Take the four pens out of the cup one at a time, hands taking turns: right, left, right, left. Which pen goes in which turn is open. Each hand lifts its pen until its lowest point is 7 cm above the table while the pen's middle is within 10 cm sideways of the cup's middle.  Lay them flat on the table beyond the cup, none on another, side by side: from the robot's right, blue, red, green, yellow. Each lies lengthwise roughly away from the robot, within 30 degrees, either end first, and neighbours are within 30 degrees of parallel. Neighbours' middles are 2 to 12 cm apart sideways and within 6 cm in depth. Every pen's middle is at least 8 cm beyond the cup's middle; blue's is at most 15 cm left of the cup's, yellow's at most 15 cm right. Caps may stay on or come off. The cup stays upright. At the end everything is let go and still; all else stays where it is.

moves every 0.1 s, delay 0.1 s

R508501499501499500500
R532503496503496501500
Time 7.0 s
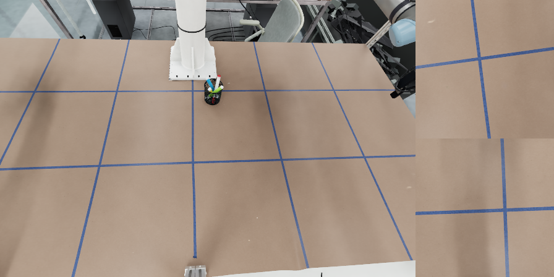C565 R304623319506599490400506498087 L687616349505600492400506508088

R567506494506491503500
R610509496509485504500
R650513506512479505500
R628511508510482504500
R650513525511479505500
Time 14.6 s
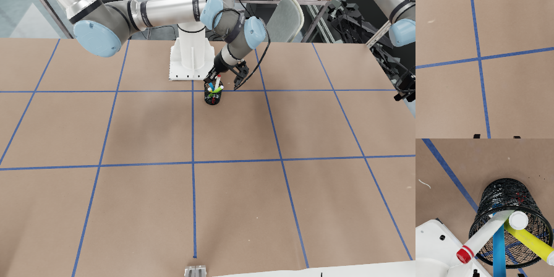C565 R511649399460587527454506412046 L687616349505600492400506508041

R498506500
R498507500
R498507499
R498507499
R498506499
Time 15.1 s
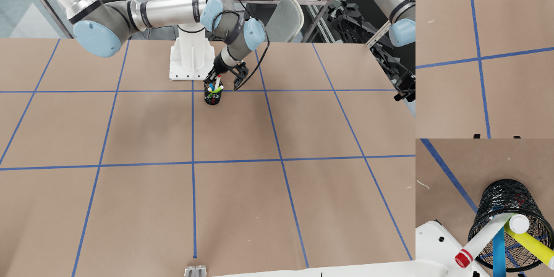C565 R511650399460587527454506412046 L687616349505600492400506508041

R499506500
R499506500
R499505500
R498504500
R498503500
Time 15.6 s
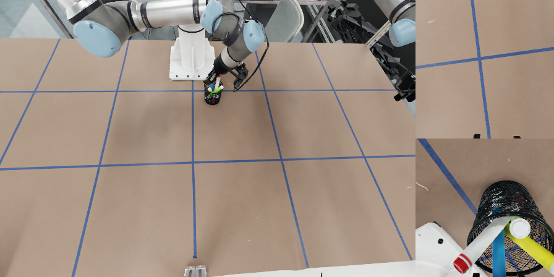C565 R511651399460587527454506412046 L687616349505600492400506508041

R498502500
R498502500
R498502500
R498502500
hold
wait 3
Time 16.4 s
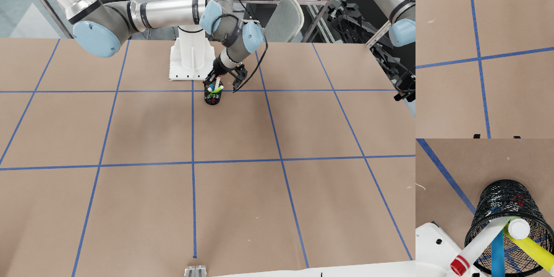C565 R510652399459587527453506412046 L687616349505600492400506508041

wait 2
R501499500501501500460
R501499500501501500460
R501499500500500500460
hold
R500499498500500500470
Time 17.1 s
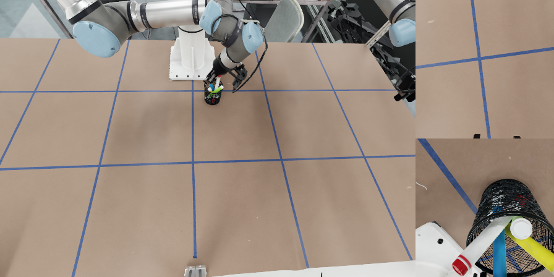C565 R510652400459587528453506412023 L687616349505600492400506508041

R500498498500500500485
R498494500500500500485
R495489501500500500485
R493484501
R491482502
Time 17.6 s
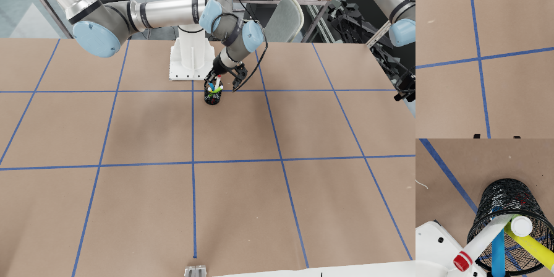C565 R510651400460587528453506412015 L687616349505600492400506508041

R489480502
R489479503
R488479503
R488479503
R488479503
